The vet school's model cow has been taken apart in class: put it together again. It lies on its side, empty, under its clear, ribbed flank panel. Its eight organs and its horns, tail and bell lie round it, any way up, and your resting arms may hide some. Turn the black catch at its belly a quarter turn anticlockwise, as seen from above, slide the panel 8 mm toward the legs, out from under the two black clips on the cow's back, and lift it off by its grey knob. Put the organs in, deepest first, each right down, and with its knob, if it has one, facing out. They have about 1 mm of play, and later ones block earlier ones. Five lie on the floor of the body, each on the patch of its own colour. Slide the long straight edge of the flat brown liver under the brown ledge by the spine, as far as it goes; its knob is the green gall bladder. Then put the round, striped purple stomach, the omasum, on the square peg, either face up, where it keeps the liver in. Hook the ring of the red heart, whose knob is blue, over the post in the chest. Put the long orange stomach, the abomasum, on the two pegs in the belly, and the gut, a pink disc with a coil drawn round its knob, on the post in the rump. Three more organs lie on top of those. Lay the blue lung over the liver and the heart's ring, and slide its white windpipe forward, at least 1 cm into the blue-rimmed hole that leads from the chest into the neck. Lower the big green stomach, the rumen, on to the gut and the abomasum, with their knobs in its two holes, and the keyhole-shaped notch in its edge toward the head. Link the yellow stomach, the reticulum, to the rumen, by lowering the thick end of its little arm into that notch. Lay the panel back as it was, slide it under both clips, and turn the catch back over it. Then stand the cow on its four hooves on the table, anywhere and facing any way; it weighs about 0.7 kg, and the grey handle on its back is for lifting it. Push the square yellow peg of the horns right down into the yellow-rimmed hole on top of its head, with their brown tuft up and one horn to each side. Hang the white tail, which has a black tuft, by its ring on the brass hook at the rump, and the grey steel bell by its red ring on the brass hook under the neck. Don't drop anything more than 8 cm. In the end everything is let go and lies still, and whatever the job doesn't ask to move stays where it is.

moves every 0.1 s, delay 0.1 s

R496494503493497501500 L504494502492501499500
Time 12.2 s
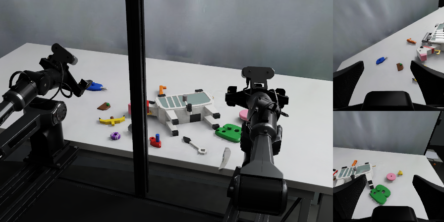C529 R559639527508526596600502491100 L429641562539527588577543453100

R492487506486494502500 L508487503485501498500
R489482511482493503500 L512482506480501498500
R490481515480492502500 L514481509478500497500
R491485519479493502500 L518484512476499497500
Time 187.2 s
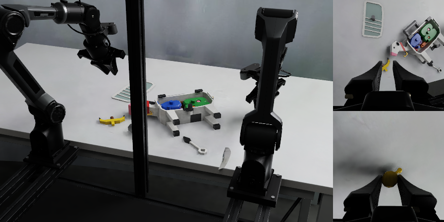C529 R576680575495597524582490556033 L456643569533588533589482459022

R469480505502518518490 L530502494485486484500
R469479505501518518490 L529502494485485485500
R468479504500517519490 L529500496484485485500
R468478504500517520490 L528500496484485486500
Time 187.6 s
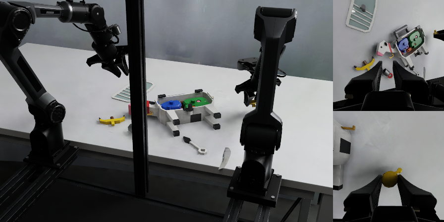C529 R567675577483595528593506538033 L465643566544586525589461478022

R467476506501516520490 L528499497484485486500
R467474506501516520490 L528498498484484486500
R467473506500515521490 L527497499483484487500
R467474504499514521490 L527497500483484487500
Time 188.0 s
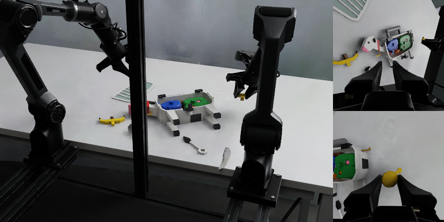C529 R558669579470590533595525519033 L474642565554582519584445500022

R467474503498514522490 L527496501483484487500
R467474503498513522490 L526496502483484487500
R467475502497513522490 L525495503483484488500
R468476501496512522490 L525495504482484488500
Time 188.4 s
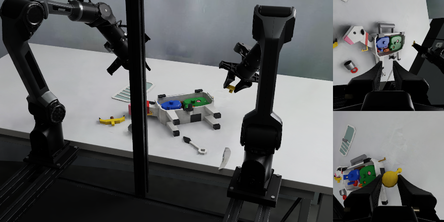C529 R549663582457582537589545503033 L482641566562577515573436525022

R468477500495512523490 L524494505482484488500
R469477499495511523490 L524494505482485488500
R470477499494511523490 L523494506482485489500
R471477499494510523490 L522494507482485489500
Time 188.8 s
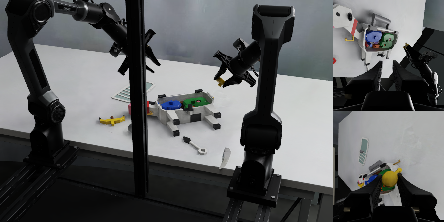C529 R541657583446573541576564487033 L490638567570570513558434548022

R472476499494510523490 L521494509481484489500
R473475499494510523490 L521494510481484489500
R474474500494510523490 L521494511481484489500
R475473500494509524490 L520494511481485490500
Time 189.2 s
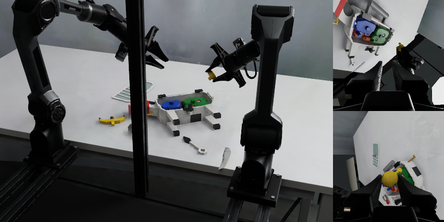C529 R534652584436563544557577472033 L496636570576564512540439569022

R477472501494509524490 L519494512481485490500
R478471501494508524490 L518494513481485490500
R480470502494508524490 L517494514480485490500
R481469501494508524490 L516494514481486490500
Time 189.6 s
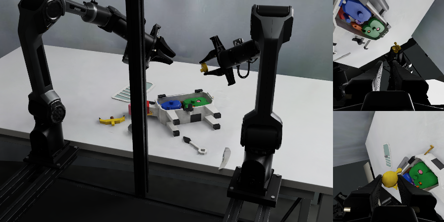C529 R528646586428551548533585460033 L502633574581557514520451585022

R486476500496505517490 L511497510486490493500
R488477499497504516490 L509498509487491494500
R489478499498503515490 L509499509488492494500
R489477499498503515490 L509499509488492494500
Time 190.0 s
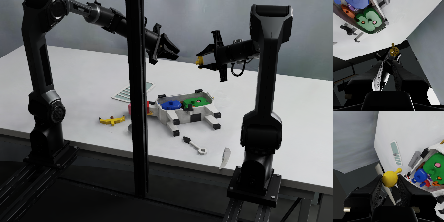C529 R524641587425541552514587452033 L506632578583553516505463593022

R491480499499502512490 L507500507490494495500
R493484497500501508490 L506500507491494496500
R494488496501499505490 L506500507491494496500
R495489496502499504490 L506500508490494496500
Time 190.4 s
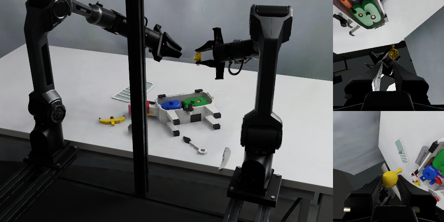C529 R523638588423535554504586449033 L508631580585550518497472596022

R495490496502499503490 L506500508490494495500
R495490496502498503490 L506500507491494496500
R496492496502498502490 L504501504494496497500
R497495498 L503501502496498499500
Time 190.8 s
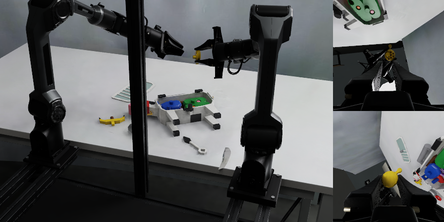C529 R522637587422533553503586450033 L509630583586547519489480597022

R499497499 L502502500497500499500
L502503499
L502503499
L502503499
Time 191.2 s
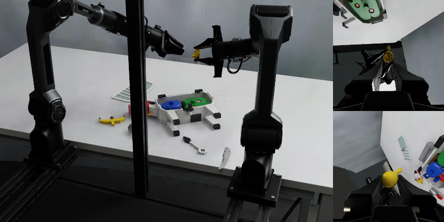C529 R522636587422532553502587451033 L509630583586547520487481597022

L501502498
L501500498
hold
hold
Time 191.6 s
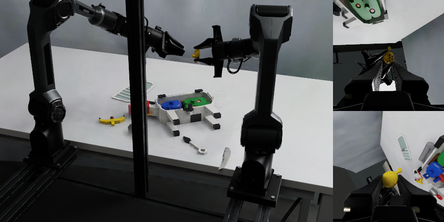C529 R522636587422532553502587451033 L510631583586547519488483598022

hold
hold
hold
L507504501501500500500
L513507502502500500500
